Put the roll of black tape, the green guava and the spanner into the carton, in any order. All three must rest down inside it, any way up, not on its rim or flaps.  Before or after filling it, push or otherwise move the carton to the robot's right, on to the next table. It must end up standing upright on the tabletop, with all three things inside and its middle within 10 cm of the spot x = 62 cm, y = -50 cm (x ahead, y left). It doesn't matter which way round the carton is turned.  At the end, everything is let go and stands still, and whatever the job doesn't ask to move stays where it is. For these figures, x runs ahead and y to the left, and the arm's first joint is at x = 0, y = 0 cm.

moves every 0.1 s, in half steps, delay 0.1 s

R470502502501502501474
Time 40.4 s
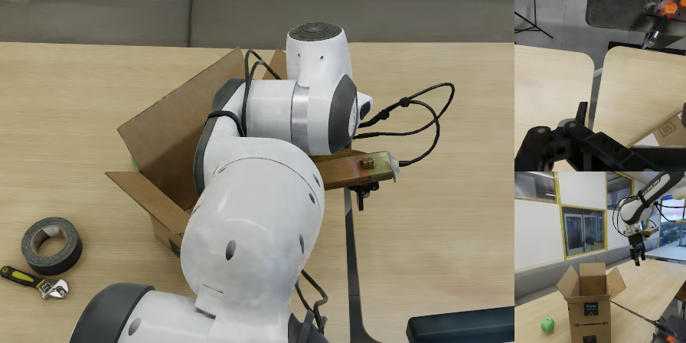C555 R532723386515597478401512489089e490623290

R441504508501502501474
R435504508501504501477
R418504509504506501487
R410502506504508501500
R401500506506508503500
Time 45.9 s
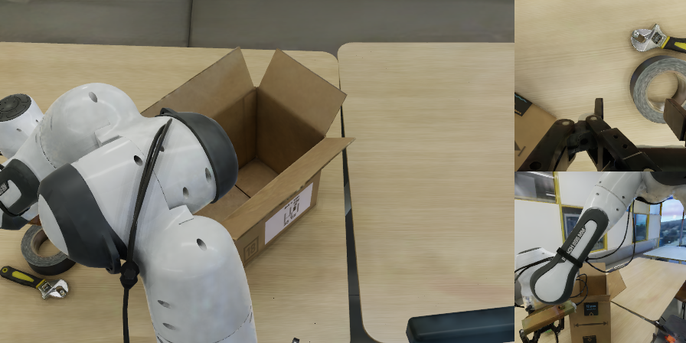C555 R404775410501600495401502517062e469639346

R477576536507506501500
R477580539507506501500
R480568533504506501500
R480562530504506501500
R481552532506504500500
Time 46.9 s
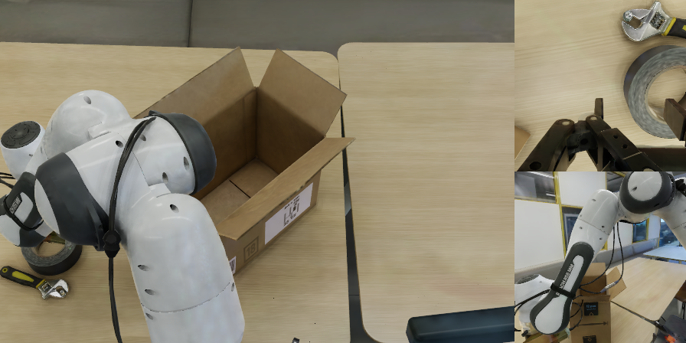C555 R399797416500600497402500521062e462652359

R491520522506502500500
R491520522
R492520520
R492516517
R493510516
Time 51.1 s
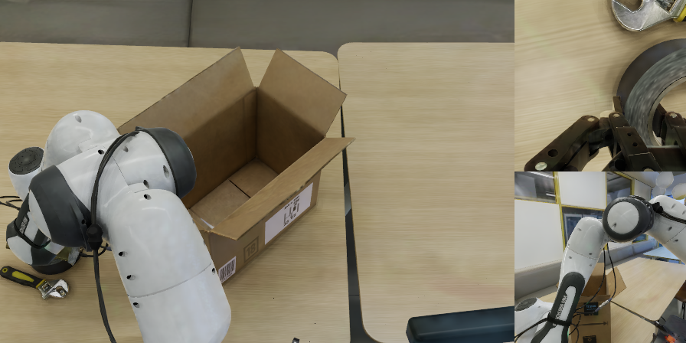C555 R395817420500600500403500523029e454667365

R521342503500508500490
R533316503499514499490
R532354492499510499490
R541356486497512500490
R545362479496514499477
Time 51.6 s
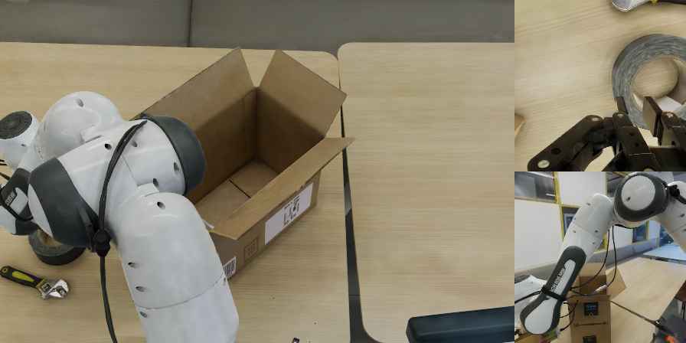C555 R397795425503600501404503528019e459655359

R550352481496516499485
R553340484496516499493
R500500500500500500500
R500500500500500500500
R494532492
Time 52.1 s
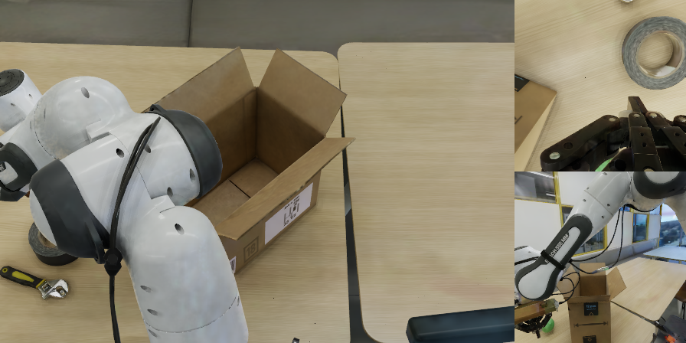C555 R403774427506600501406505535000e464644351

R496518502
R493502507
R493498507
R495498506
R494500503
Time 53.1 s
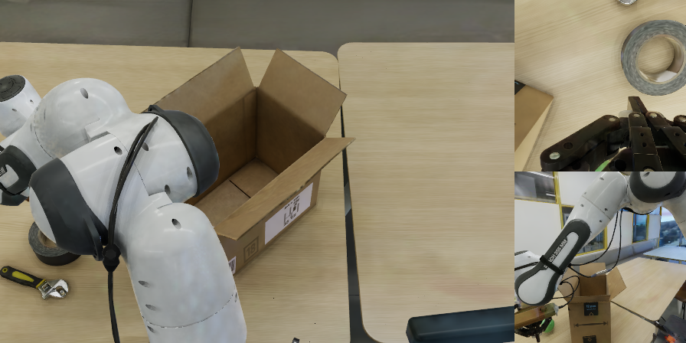C555 R402777427505600500406505535000e463646353

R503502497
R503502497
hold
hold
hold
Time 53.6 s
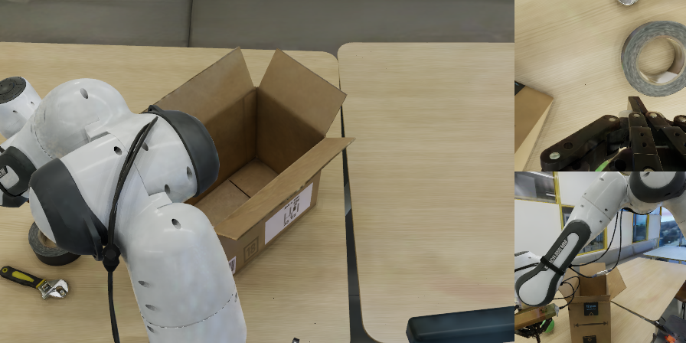C555 R402778427505600500406505534000e463646353

hold
R494526497500504503540
R487554493502508504540
R481582488500514506540
R477596487500516506540
R477592490500516506539
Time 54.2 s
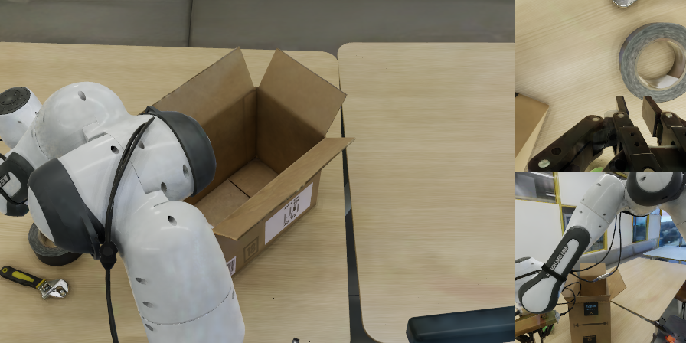C555 R401784426503600501407503538028e462648355

R481566496500512506530
R484552499502510504521
R486542503500510503511
R486538503500510503500
R486536503500508503500
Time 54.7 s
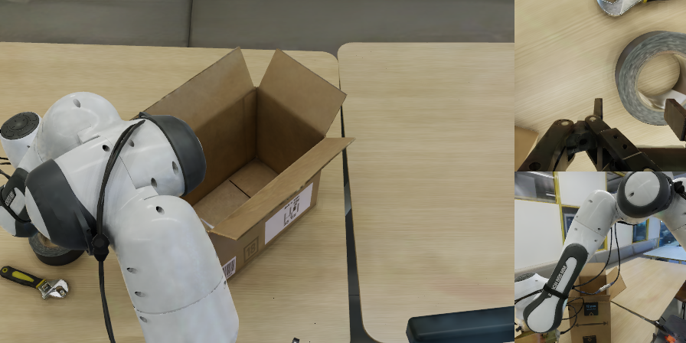C555 R398796423500600501410500543063e458654359

R486532506500508503500
R486528506501508501500
R486524509501506501500
R485524508501506501500
R486524509500506503500
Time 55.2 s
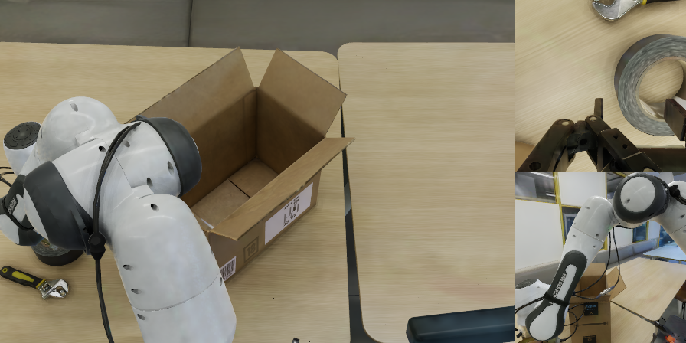C555 R397801422499600501411499545062e457657360

R488522508499506501500
R490516510
R490510510
R490506510
R492504509
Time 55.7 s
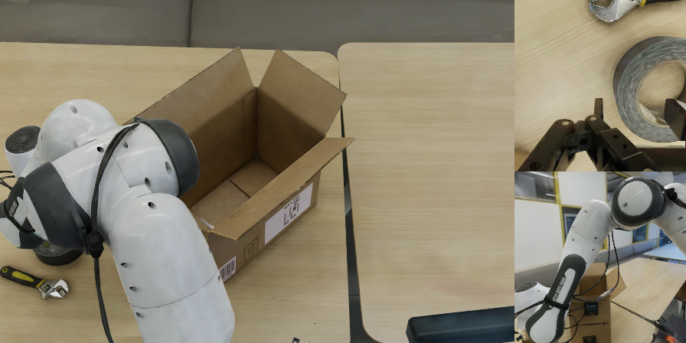C555 R397804422499600501411498546062e456659361

R492504509
R495504506
R494504503
hold
hold
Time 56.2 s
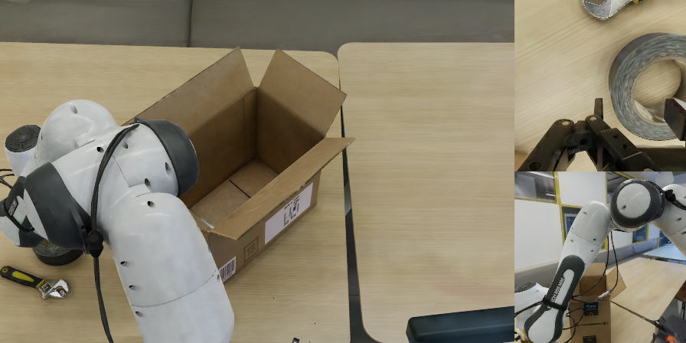C555 R396804424498600501412498548062e456660362

hold
R501498496
R501498496
R501498496
R501498496
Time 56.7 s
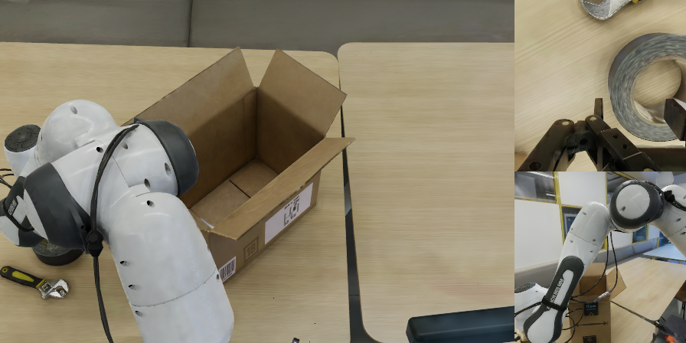C555 R396805424498600501412498548062e456660362

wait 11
R505506494
R511516488500500497500
R510524490
R508530494
R503550500
R502570504
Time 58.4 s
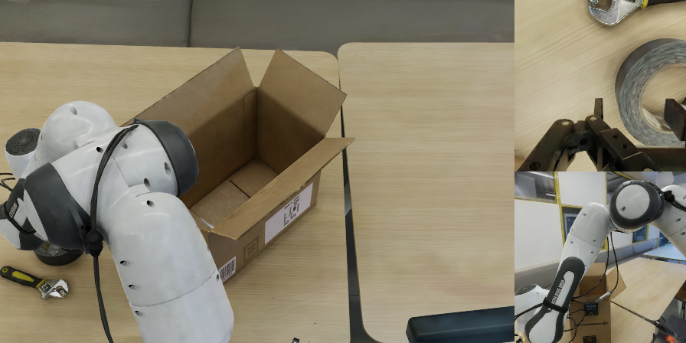C555 R397807421500600499412500548062e455661362

R497572509
R493568513
R489550517
R488532522
R488520522507498501460
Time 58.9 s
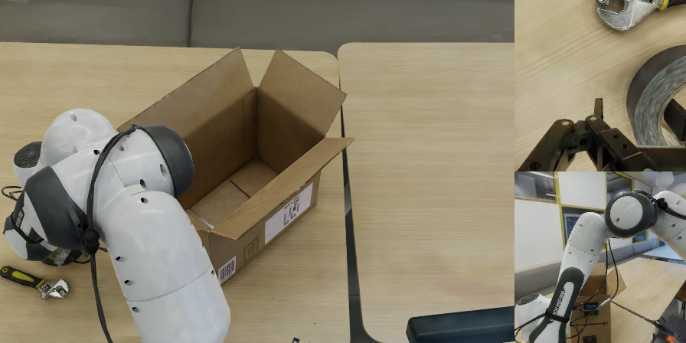C555 R398815419500600498413501549062e454665364

R489514520507498501460
R491514519506498500460
R493516516506498500460
R496516513504498501462
R499514507503498500471
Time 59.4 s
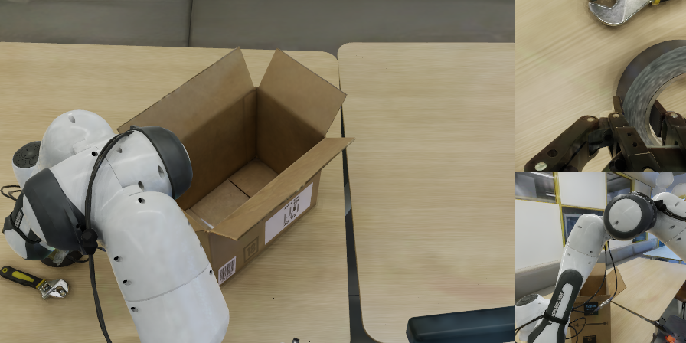C555 R397816421500600499413500549029e453667364

R500514503501498499472
R500514503500500500472
R500514503
R500514503
R500514503
R500514503
R500478503
R502444504
R509396508501504499490
R517348514500506497490
R520358508498506496490
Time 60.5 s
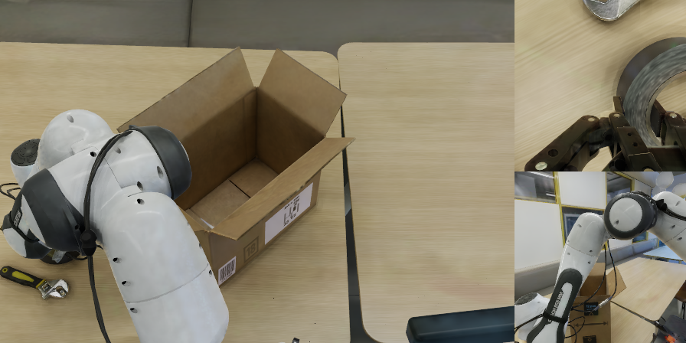C555 R396812423500600501412499548029e453665363

R530340503496508496490
R537334493494510497490
R541322491491512497490
R536356485493508499490
R536350485493508499490
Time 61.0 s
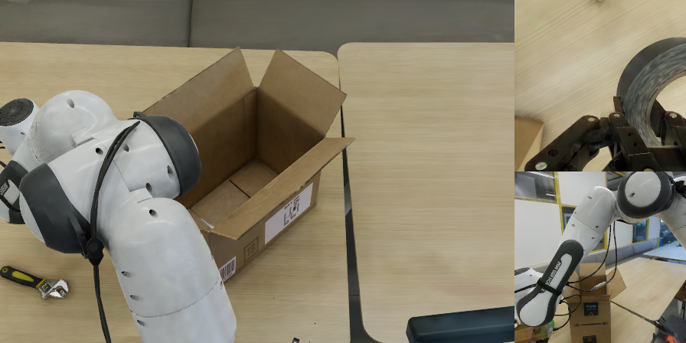C555 R399789430503600502415502553029e458653357

R538346483490508499490
R539330484490508499490
R531362485492506500490
R531354488493504502490
R531348490492506500490
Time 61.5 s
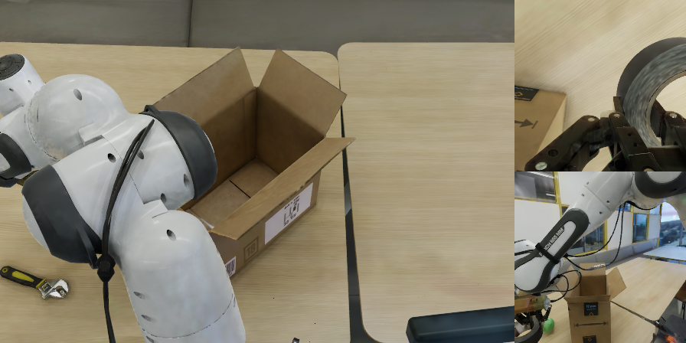C555 R404766432506600501419504558029e463642349

R541334494492506500490
R550320500492508500490
R539360493493504502490
R555368494492504500490
R569372493492506500490
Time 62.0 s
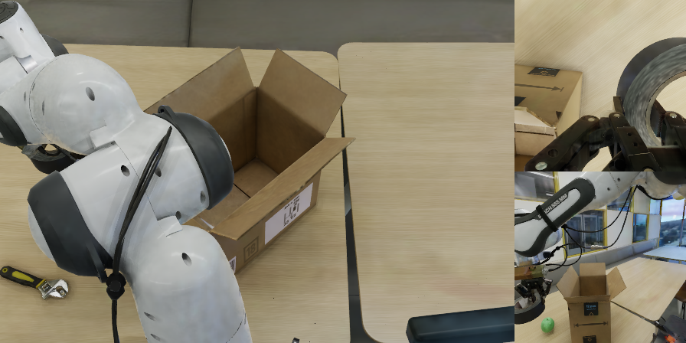C555 R411743436509600500423507563029e469636342

R595372498490508499490
R612370503492510500490
R613390499490508502490
R604412493492506503490
R593430488492504503490
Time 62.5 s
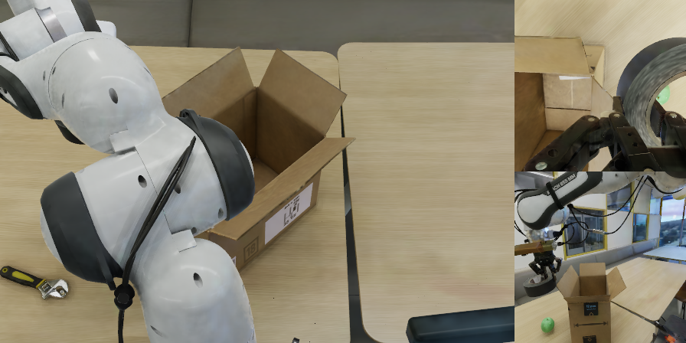C555 R430725441513599498429511569029e474632338

R566448482493500504490
R566456479493500504490
R573462480493500504490
R586462481492502503490
R573464478493500504490
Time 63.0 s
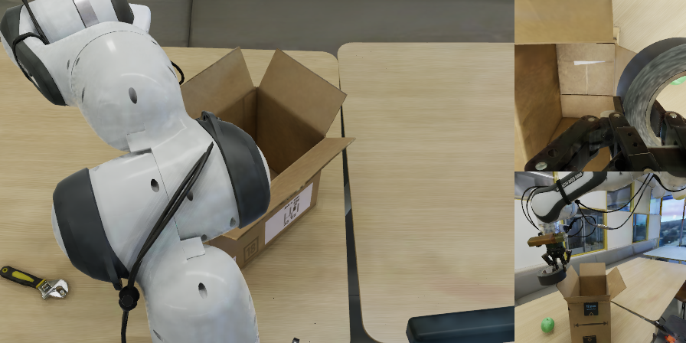C555 R444721444515599496432513572029e477631337

R577468476493500504490
R578472475494500503490
R588476476494500503490
R574476473494500503490
R577478473
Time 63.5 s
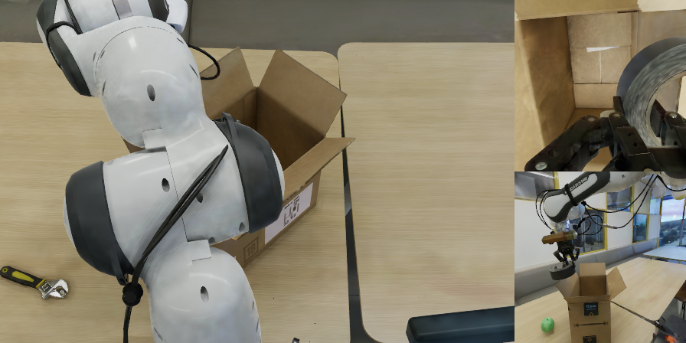C555 R460720446516599494435515575029e480630337

R580482476496500502490
R588484478496500502490
R573484478
R576488480499500501490
R577494484499500501490
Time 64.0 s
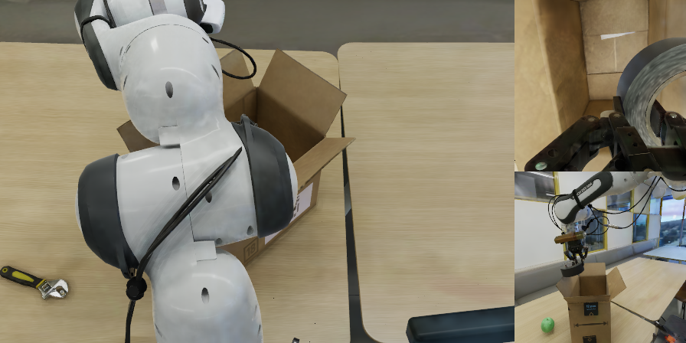C555 R475722447516598491439517577029e483630337

R586500487499500499490
R570498489
R569510490500500500490
R568522495500502500490
R575530496500502500490
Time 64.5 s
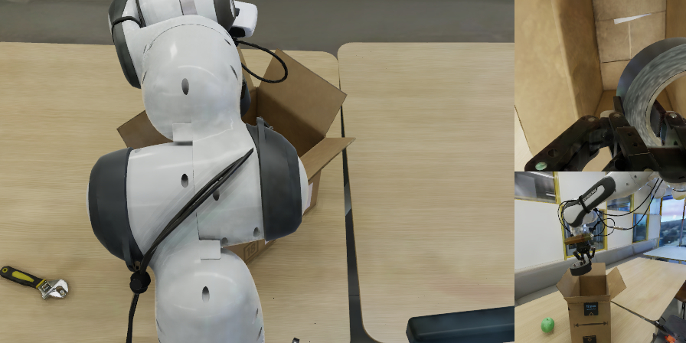C555 R489725447518598490443519580029e486630338

R562524495
R556534495499500501490
R551542495499500501490
R548552495497500500490
R541542494
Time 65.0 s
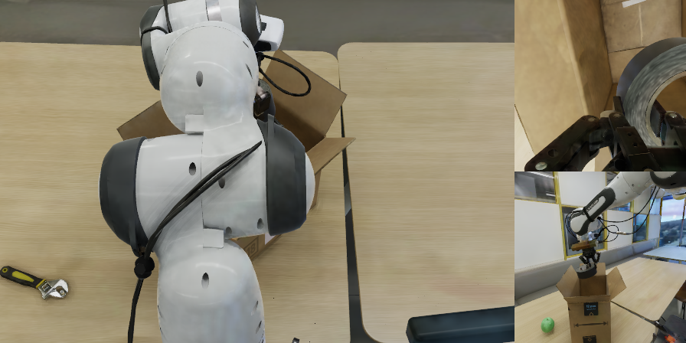C555 R500734448520597489447520582029e487632342

R528540493499500501490
R518534492
R511528491
R510522490501500501490
R507514490
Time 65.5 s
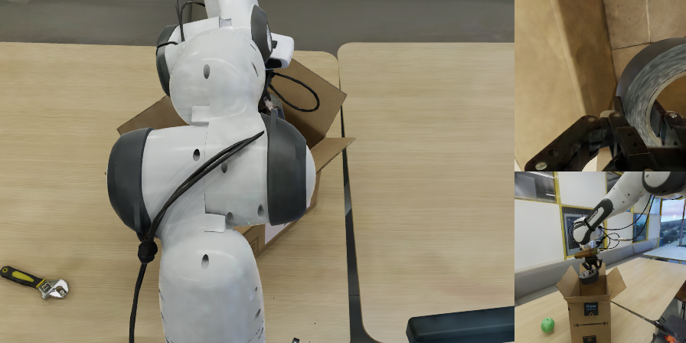C555 R505745449520597487448522583029e488635347

R507508490
R507502490
R507500490
R508500488500502500490
R508502488
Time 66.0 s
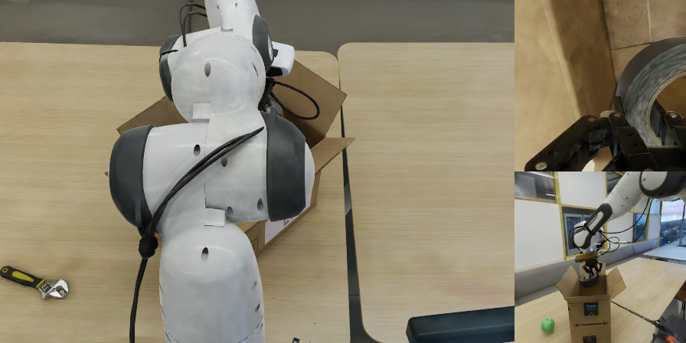C555 R506750449521597487448522583029e488637349

R505498488
R504492490
R504486490
R504482490
R503480491
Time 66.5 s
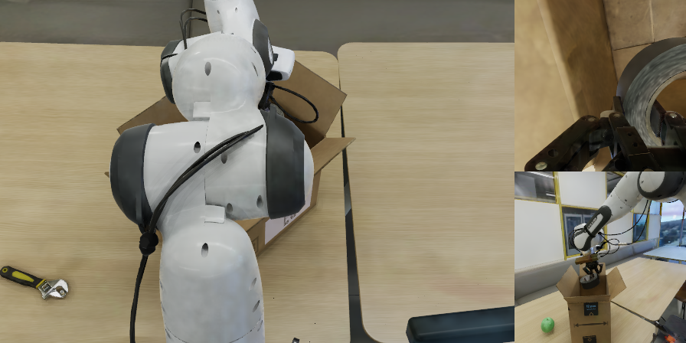C555 R506753449521597486449523583029e488637350

R501480490
R498482490
R497486489
R497492489
R498498490
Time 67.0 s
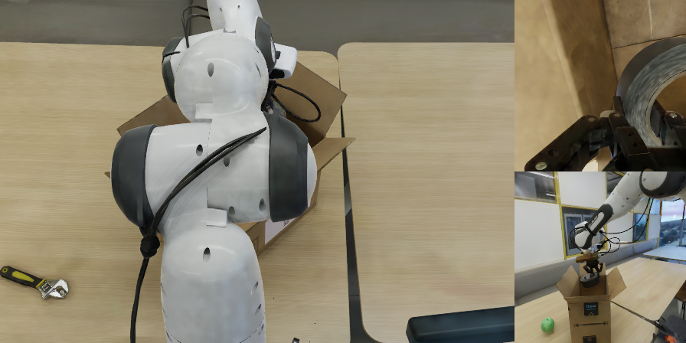C555 R507750449521597487450522584029e489636348

R498502493
hold
hold
hold
R502500504
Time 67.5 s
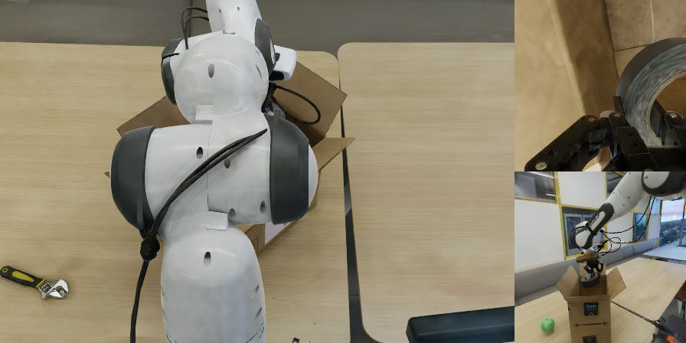C555 R506750447521597487449522583029e489636347

R502500504
R502500504
R502500504
R502500504
R500500503
R499500504
R499500504
R499500504
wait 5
R500532503499500501490
R500562503497500503490
R500568503
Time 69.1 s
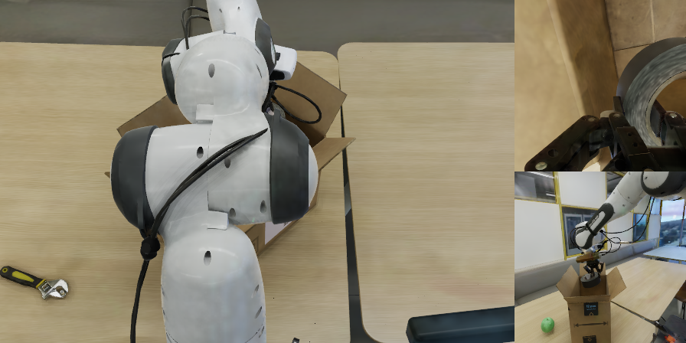C555 R507751448521597487449522583029e489636348

R499584507499498504490
R500590508500498506490
R500592508499500507490
R499598507499500507490
R497600509499500507490
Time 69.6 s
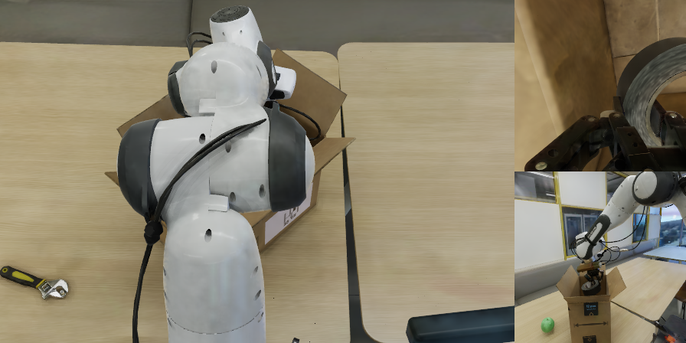C555 R507766447520597484447525581029e489642355

R493592510502500507490
R493592510502502507490
R493594510502502507490
R493584510503504506490
R493586510503504506490
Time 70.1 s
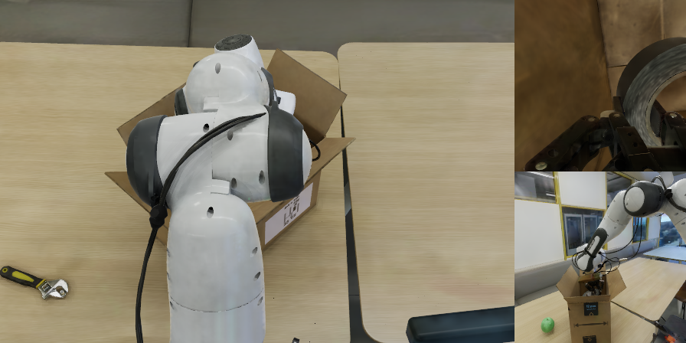C555 R507784447520597483446525580029e489649363

R495586509503504506490
R495580509503504506490
R495558509504506504490
R495550509504506504490
R493540507504506504490
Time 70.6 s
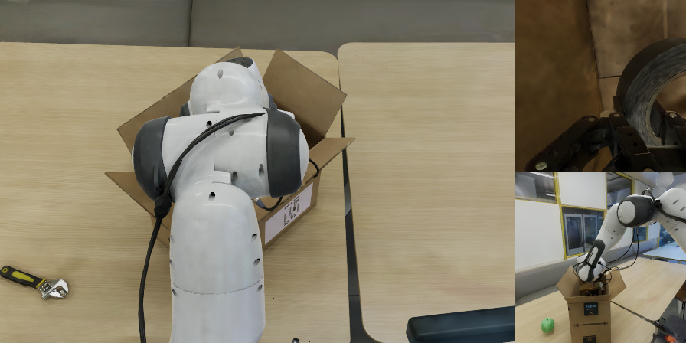C555 R507798448519597483445525580029e489657369

R495538506504506504490
R495534506504506504490
R496532504504508504490
R496528504503508503490
R496526504503508503490
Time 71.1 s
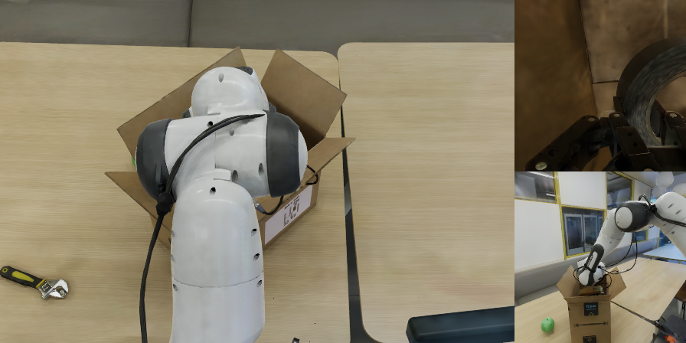C555 R507804448519597483445525579029e489661371

R496524504503508503490
R494524503504508504490
R494520503504508504490
R494514503504508504490
R494510503504506504490
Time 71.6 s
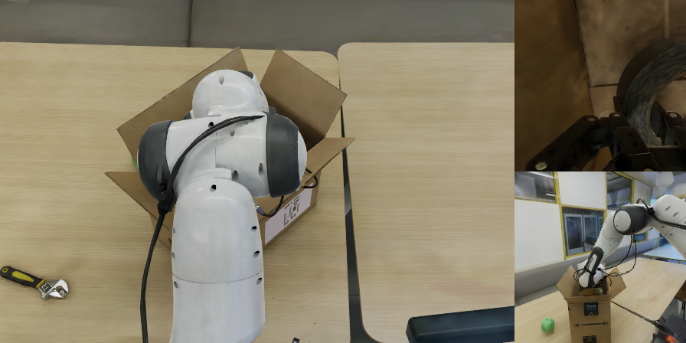C555 R507807448519597483445525580029e489663373

R494510503504506504490
R494510503503506503490
R496508502503506503490
R497508500
R497506500
